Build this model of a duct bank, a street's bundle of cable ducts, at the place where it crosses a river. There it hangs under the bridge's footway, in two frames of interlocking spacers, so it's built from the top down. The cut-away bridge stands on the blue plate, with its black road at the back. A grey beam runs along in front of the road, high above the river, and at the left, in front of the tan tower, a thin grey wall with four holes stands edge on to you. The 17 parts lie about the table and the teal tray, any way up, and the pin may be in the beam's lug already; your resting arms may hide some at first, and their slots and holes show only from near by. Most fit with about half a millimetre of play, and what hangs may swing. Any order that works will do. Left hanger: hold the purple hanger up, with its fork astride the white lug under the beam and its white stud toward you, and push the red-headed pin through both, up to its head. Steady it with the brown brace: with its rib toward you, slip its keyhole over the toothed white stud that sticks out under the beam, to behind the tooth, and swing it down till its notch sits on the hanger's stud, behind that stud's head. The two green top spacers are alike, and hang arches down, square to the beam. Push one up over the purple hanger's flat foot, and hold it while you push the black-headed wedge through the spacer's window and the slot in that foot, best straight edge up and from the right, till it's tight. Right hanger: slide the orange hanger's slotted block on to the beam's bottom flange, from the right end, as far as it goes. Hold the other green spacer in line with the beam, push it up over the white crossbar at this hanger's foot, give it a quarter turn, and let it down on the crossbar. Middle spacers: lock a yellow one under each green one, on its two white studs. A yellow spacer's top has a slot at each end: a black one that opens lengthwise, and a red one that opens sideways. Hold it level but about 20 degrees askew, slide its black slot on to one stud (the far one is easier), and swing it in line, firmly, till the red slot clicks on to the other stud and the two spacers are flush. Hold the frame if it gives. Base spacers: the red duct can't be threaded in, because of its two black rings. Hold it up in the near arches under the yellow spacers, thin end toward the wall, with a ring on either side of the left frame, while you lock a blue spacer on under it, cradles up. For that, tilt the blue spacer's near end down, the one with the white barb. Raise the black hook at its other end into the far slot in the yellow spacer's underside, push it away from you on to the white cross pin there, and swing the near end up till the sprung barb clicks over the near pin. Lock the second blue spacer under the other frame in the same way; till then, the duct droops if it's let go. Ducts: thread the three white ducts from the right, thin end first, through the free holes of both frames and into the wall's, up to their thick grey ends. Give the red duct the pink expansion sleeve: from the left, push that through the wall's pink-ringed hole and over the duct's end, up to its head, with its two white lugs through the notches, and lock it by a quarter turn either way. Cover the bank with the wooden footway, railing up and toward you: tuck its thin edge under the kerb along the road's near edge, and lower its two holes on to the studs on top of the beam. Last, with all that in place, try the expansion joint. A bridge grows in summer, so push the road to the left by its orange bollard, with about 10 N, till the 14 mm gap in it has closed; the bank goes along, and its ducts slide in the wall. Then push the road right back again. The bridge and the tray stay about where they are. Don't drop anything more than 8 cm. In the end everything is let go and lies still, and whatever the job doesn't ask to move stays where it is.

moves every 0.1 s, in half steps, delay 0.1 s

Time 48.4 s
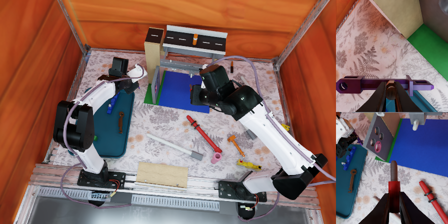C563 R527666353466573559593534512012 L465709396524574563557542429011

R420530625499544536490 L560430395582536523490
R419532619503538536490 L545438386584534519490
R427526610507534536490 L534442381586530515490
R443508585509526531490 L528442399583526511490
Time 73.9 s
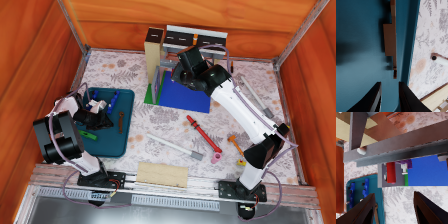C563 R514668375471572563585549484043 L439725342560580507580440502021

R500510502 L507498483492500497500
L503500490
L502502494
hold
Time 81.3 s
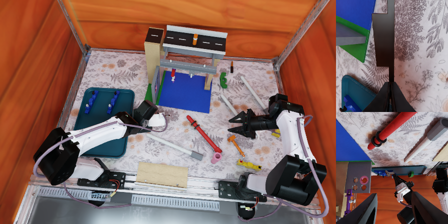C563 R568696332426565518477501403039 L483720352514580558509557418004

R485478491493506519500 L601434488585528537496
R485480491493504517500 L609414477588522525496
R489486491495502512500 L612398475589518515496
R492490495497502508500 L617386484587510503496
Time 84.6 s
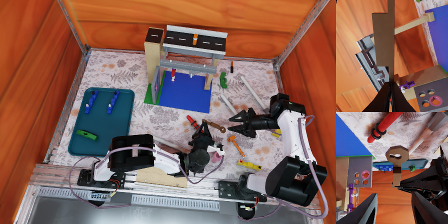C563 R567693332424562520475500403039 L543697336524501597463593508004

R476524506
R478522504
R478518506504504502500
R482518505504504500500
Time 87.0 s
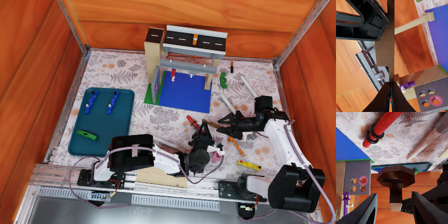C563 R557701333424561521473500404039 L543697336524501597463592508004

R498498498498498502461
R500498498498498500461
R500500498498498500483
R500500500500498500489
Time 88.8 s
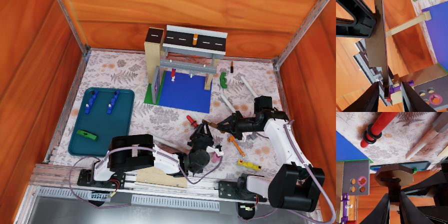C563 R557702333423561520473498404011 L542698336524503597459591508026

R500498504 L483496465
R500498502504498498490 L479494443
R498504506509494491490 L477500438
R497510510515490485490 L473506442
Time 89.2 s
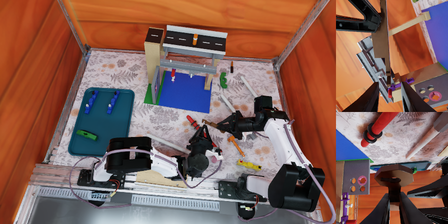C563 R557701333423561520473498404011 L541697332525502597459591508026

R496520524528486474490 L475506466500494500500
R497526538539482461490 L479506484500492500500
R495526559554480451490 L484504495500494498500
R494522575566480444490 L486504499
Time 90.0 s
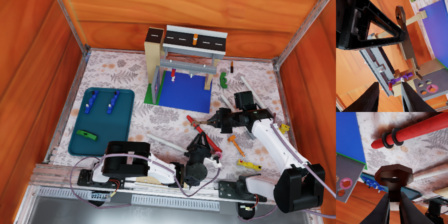C563 R548706341441576528504537407011 L539698325525502597458590509026

R469432611601502458490 L496500498
R467418609601506464490
R459414614600512472490
R454416620599518478490
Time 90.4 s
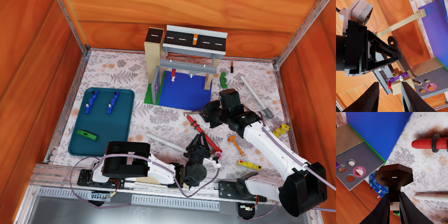C563 R538699352450569552522568430011 L538698325524502597458591508026

R444406631603524486490
R439398639606528493490
R450398622600532502490
R462392599595534508490
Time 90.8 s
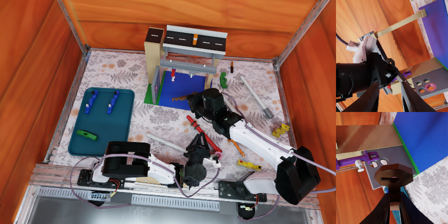C563 R526692364454551573528586457011 L538698325524502597459591508026

R486396569579532514490 L506498500500500498500
R502408546563530515490 L512498499500500496500
R519426531545526514490 L512498499
R526448520533522511490 L512498499
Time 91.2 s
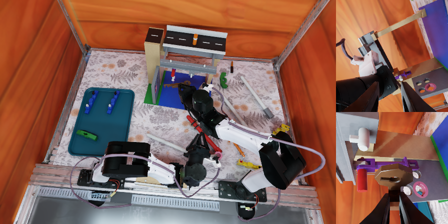C563 R517684375459522588524596487011 L538698325524502597459591508026

R527466514523518508490 L512498499
R525478510518516505490 L512498499
R523488508514514503490 L510500499
R523490508512514503490 L506504500
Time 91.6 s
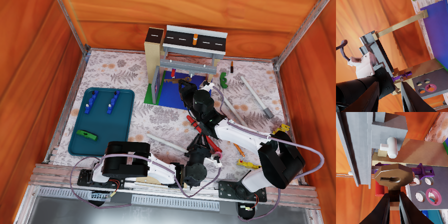C563 R518680376462515591522597493012 L539697325524502597461592508026

R519490507510512503490 L504508500
R513482507510508505490 L502510500
R506478504510504505490 L502510500
R502482502508502505490 L500508500
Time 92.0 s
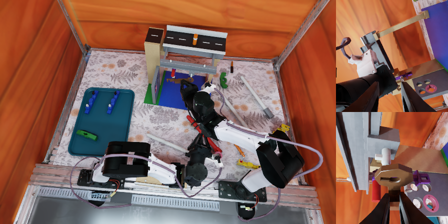C563 R520680377466513593522597494012 L539696325524502597462592508026

R500490502 L500506500
hold
hold
hold
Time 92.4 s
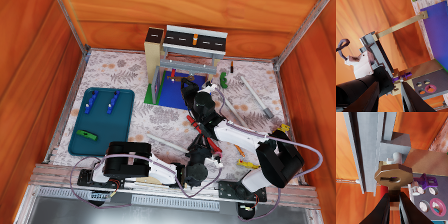C563 R520678377467509594520598498012 L539697324524502597461592508026

R498504498
R498504498
R498504500
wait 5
R502502500496498500490
R504504500492498501490
R504504504494500498490
R505502508
R504496506
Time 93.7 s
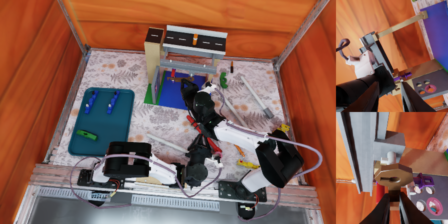C563 R520679377467511594521598496012 L539697324524502597461592508026

R502494506
R502492506
R502492506
R502492506
R502492506
R502490506
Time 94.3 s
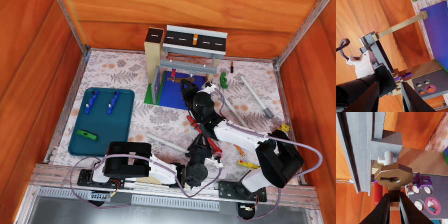C563 R520680377467512594522597495012 L539697324524502597461592508026

R500488506
R498484504
R498486502
R500490500
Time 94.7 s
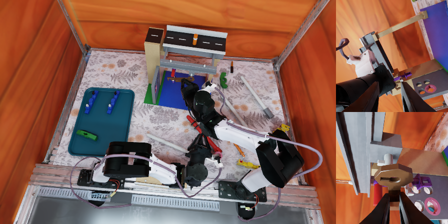C563 R521680378467513594521598494012 L539697324524502597461592508026

R500496500
R500496500
R500496500
R502496500
R500496500
R500496500
R500496500
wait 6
R500496500
R500494500
R500496500
hold
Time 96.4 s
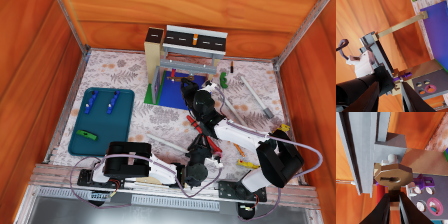C563 R520679378467512594521598495012 L539697324524502597461592508026

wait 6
R502500500
hold
R502500502
hold
hold
R502500504
hold
hold
hold
R498500502
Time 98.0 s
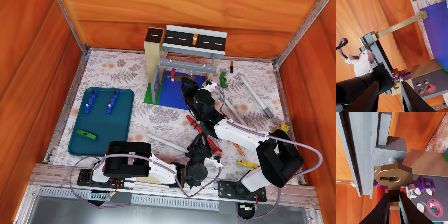C563 R521679379467512594521598495012 L539697324524502597461592508026

hold
R498502504
R500504504
R500502504
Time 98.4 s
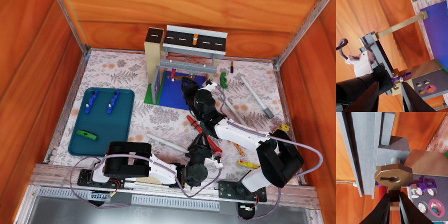C563 R521678379467512594520598495012 L539697324524502597461592508026

R500502504
R500502504
R500502506
R500502506
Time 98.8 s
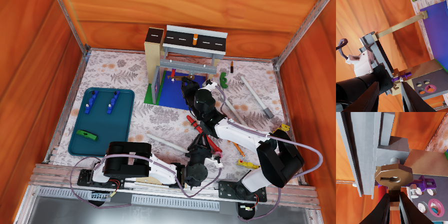C563 R521678379467512594520598495012 L539697324524502597461592508026

R500502504
R500502504
R500500504
hold
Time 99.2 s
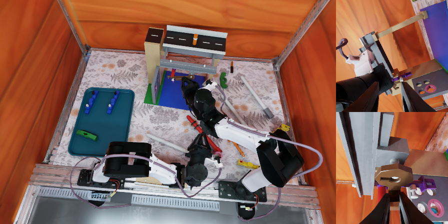C563 R521679379467512593521598494012 L539697324524502597461592508026

hold
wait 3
R500500502
R500500506
R501500512502500502490
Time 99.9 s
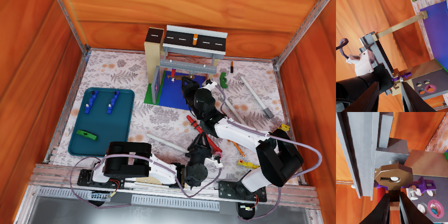C563 R521679380467512594521598494012 L539697324524502597461592508026

R501498516
R501498512
R501498510
R501500508
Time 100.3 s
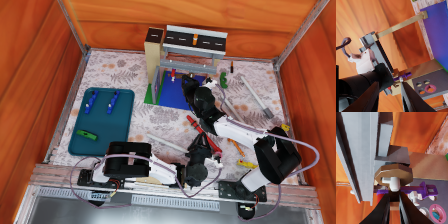C563 R521679382468512594520598495012 L539697324524502597461592508026

R500498506
hold
hold
hold
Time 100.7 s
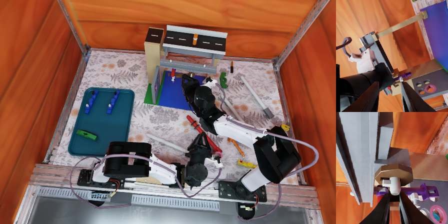C563 R521679383467512594520598495012 L539697324524502597461592508026

R504500498500502494490
R508500495497506488490
R509502493496506480490
R507504493494506476490
R509504493492506473490
R509506493492506471490
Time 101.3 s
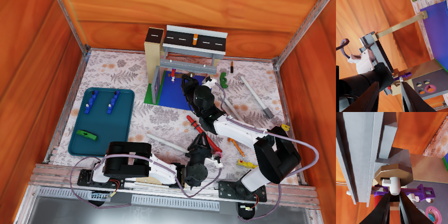C563 R521679383468514594525597495012 L539697324524502597461592508026

R509506491492504471490
R509506491494504470490
R509506491494502470490
R507506493494502470490
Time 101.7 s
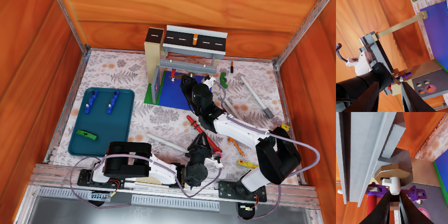C563 R522680383471520594538592492012 L539697324524502597461592508026

R505510494494500470490
R504514496492500471490
R502510496494500474490
R500508496494498478490
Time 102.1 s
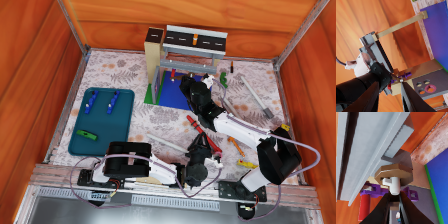C563 R522681382474525593549587490012 L539697324524502597461592508026

R498506496497498484490
R498504496497498490490
R498504496497498492490
R498504496497500492490
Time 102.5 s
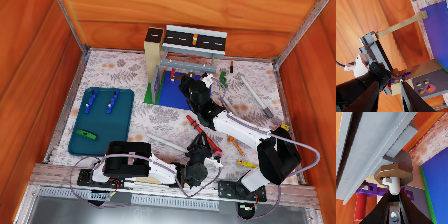C563 R522681382475528593553584489012 L539697324524502597461592508026

R498504496498498494490
R498504496498498494490
R498504496498500494490
R498504496498500494490
R505504490498502494531
R515504485496504496531
R515504485496504496524
R513506485496504496500
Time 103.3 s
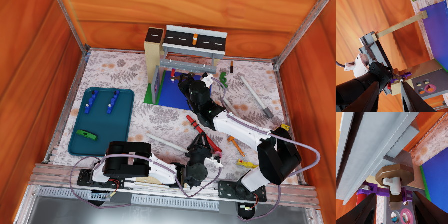C563 R522681382475528593553584489041 L539697324524502597461592508026

R513506485496504496500
R513506485496504496500
R516502477496504496500
R518500468496504496500
R524498448496504496506
R533502431494504495506
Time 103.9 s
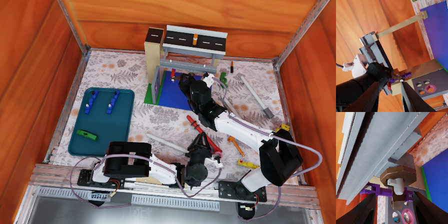C563 R523679382475527593553584490043 L539697324524502597461592508026

R542534426485498485517
R547560434478492478514
R565602439465484465516
R577636438456476455509
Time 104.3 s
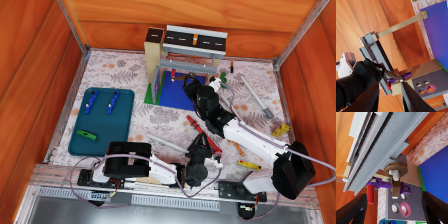C563 R529678373475529593555583489062 L539697324524502597461592508026

R586650451454476450505
R581650463454476450500
R569606506472480450500
R566566545488482451500
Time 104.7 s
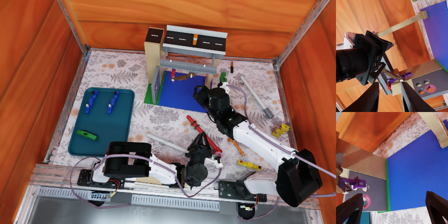C563 R543692371478548585571568481069 L539697324524502597461592508026

R576560576496486446500
R586548597499488442500
R599538602503490442500
R605536602505490441500
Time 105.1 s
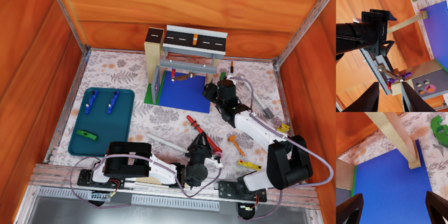C563 R558702384490556582586546479069 L539697324524502597461592508026

R601536586504490446500
R597536576502488450500
R577548564492486456500
R561560559485484461500
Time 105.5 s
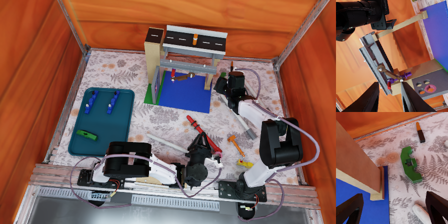C563 R577709398505558582595522479069 L539697324524502597461592508026

R532582570477476468500
R510602577470470474500
R499602558468472481500
R494594531469476486500
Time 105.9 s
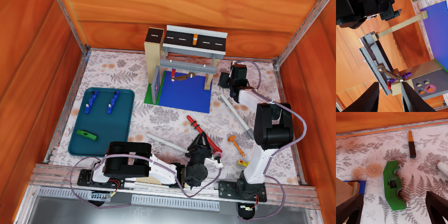C563 R584717412508561579599505486069 L539697324524502597461592508026

R494566500475484492500
R493544491482490497500
R493534485486494499500
R495532484488496501500
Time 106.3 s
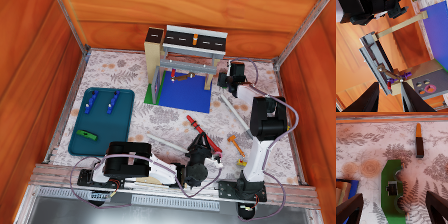C563 R584723416506566575600500493069 L539697324524502597461592508026

R495532486488496501500
R495532486488496501500
R497530486488498501500
R497524490492500501500
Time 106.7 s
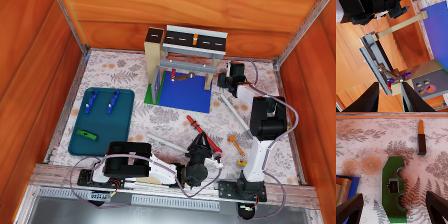C563 R584725415504568573600500494069 L539697324524502597461592508026

R500514494
hold
hold
hold
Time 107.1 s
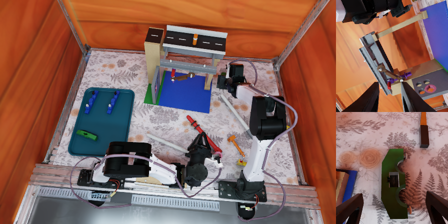C563 R584727414504570571600500494069 L539697324524502597461592508026

R499508514502500500500
R500516528504500502500
R500516530
R500514530
R502504530508500501500
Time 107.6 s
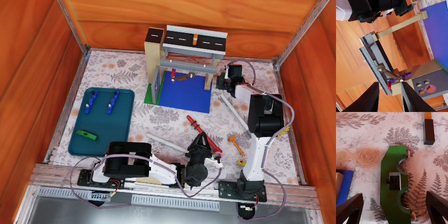C563 R584731416504572570600500495069 L539697324524502597461592508026

R501498534510500501500
R501498534510500501500
R502496530508500499500
R502496526508498499500
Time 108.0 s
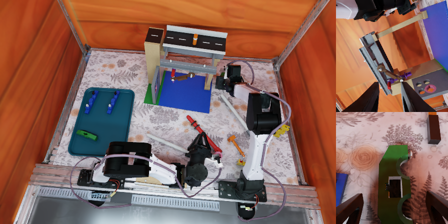C563 R584735418504572569600500495069 L539697324524502597461592508026

R502494526508500499500
R502498524506500500500
R502500524506500500500
R501496518506500500500
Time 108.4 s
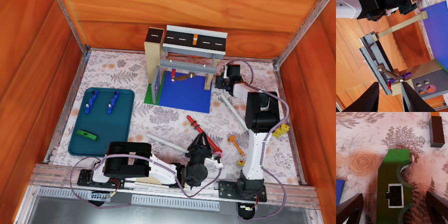C563 R584737420504572569600500495069 L539697324524502597461592508026

R501494512
R501494510
R501494510
R501494510
R501494510
R501494510
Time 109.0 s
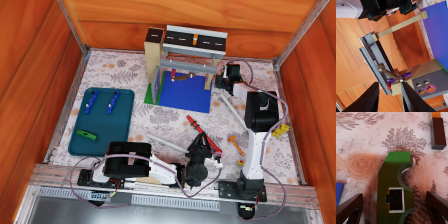C563 R584737421504572570600500495069 L539697324524502597461592508026

R503494508
R502494506
R502494504
R502494504
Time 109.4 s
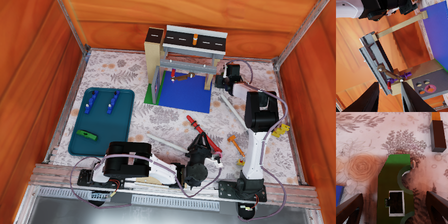C563 R584737422504571571600500495069 L539697324524502597461592508026

R500496502
R500496502
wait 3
R500500500500500500460
R500500500500500500460
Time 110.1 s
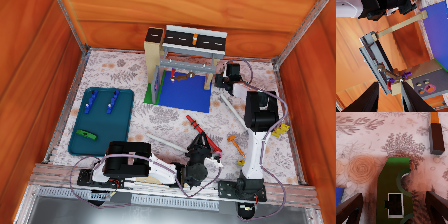C563 R584736422504570571600500495069 L539697324524502597461592508026

R500500500500500500460
R500500500500500500466
R500500500500500500466
R500500500500500500466
